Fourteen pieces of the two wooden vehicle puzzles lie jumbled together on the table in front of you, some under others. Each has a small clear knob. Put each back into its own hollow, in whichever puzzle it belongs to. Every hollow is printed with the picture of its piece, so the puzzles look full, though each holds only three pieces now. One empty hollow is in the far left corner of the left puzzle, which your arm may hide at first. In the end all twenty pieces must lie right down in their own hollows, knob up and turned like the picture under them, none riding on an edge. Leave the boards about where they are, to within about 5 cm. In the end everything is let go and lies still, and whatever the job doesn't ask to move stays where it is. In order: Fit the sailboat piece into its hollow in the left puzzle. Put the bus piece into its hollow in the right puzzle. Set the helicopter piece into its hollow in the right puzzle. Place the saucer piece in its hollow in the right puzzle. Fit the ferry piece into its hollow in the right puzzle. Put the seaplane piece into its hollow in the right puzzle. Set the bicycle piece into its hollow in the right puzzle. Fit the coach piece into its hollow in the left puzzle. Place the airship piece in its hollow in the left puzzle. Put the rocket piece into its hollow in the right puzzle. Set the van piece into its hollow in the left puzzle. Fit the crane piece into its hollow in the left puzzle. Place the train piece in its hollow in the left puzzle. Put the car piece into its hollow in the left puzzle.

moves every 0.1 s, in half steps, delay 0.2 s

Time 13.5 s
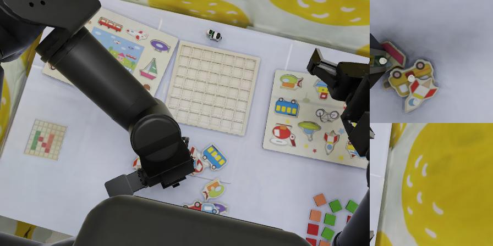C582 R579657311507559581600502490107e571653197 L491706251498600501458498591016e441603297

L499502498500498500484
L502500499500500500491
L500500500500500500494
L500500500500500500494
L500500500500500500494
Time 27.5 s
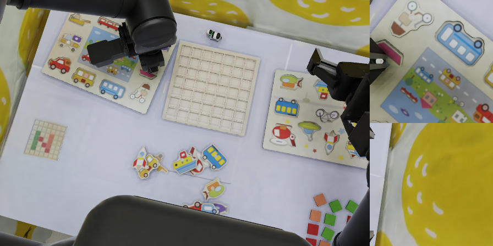C582 R579657311507559581600502490107e571653197 L478706317495600499471500596007e436592299

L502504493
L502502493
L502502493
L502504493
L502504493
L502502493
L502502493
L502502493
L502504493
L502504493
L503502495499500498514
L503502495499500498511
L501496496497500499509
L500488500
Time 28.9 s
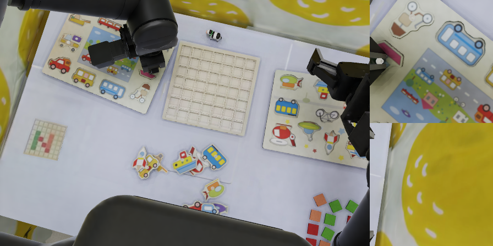C582 R579657311507559581600502490107e571653197 L479707316496600498471500596016e436591299

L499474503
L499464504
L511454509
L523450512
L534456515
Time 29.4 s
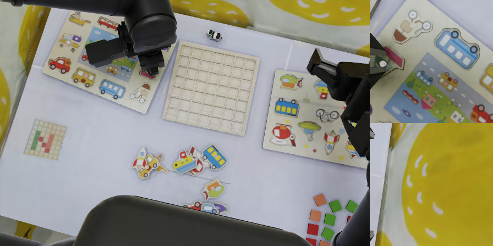C582 R579657311507559581600502490107e571653197 L479701315496600497471502596017e436589300

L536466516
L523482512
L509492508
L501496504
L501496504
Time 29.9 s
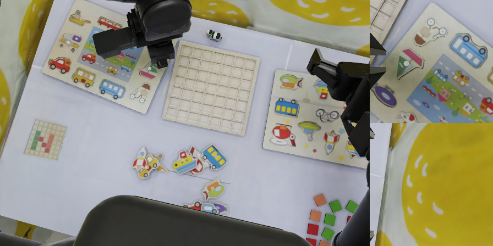C582 R579657311507559581600502490107e571653197 L484695317496600497471502596017e438585300

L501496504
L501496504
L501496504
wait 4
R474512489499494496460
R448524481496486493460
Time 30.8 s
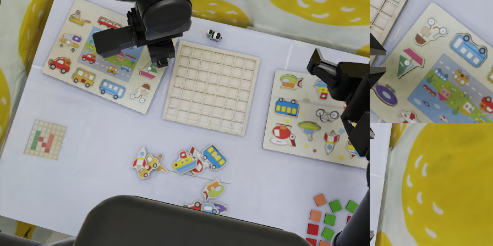C582 R579657311507559581600502490107e572653196 L485694318496600497471501596017e439585300

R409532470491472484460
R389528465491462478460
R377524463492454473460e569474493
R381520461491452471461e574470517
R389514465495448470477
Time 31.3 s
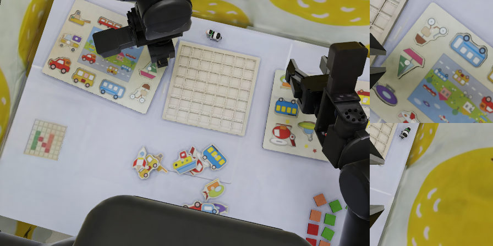C582 R557663304496563577598487516040e578650194 L485694318496600497471501596017e439585300

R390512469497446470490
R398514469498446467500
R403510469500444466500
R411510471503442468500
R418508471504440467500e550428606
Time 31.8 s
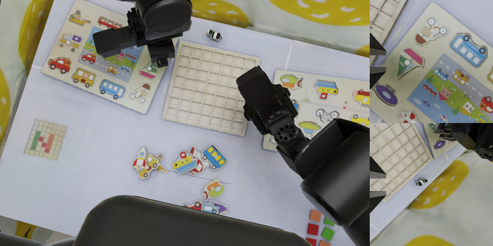C582 R531667295480569569574464557018e594640207 L485694318496600497471501596017e439585300

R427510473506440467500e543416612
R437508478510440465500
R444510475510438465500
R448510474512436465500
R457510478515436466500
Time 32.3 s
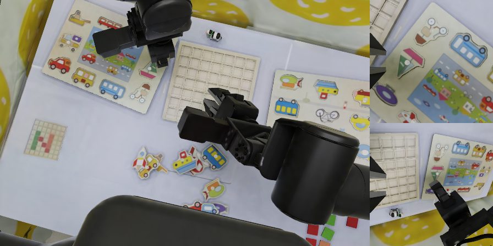C582 R511670287466574558523447581018e602621231 L485694318496600497471501596017e439585300

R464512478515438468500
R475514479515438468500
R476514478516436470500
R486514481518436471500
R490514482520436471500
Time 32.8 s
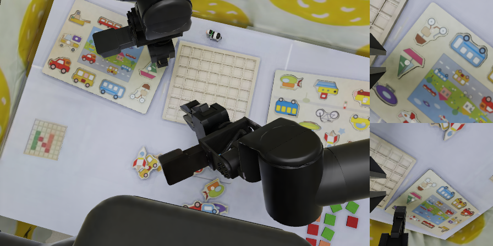C582 R500672280455577545463438569018e598596252 L485694318496600497471501596017e439585300

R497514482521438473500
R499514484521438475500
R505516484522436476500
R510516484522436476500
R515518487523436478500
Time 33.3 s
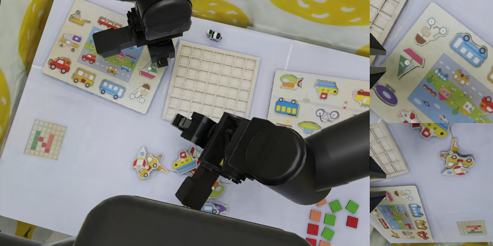C582 R497675274449580531422441523018e586573262 L485694318496600497471501596017e439585300

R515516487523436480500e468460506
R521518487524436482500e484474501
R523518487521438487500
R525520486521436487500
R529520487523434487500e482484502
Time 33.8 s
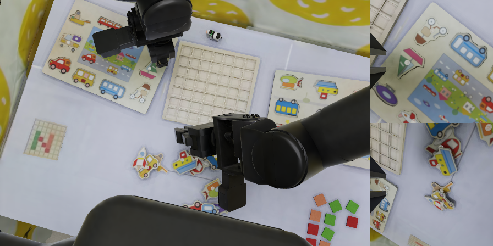C582 R499679269446582517419455463018e576562265 L485694318496600497471501596017e439585300

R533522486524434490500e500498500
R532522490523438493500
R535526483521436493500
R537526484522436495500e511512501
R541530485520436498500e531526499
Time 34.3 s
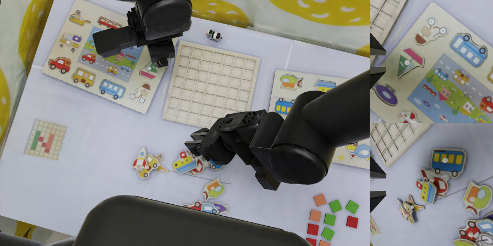C582 R506684264446584501456473415018e572560266 L485694318496600497471501596017e439585300

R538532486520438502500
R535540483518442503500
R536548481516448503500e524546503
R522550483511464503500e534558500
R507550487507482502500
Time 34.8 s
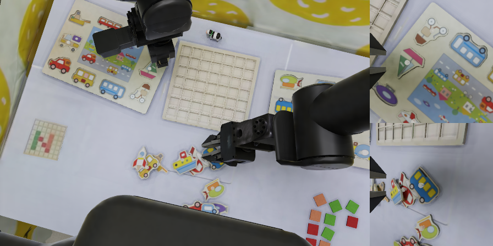C582 R515692260448585488505489401018e573564267 L485694318496600497471501596017e439585300

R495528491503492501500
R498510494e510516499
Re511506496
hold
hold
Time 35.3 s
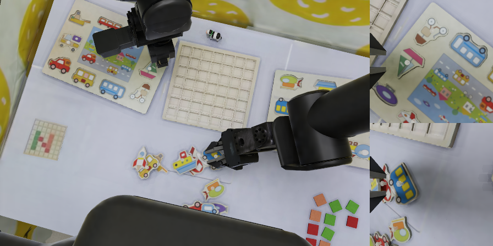C582 R517699258449585485518494402018e577573267 L485694318496600497471501596017e439585300

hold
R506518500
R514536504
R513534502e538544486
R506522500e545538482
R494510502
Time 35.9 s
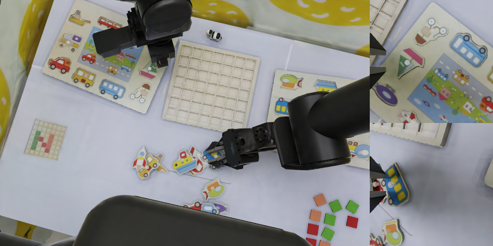C582 R519704258450585484519493402018e579577266 L485694318496600497471501596017e439585300

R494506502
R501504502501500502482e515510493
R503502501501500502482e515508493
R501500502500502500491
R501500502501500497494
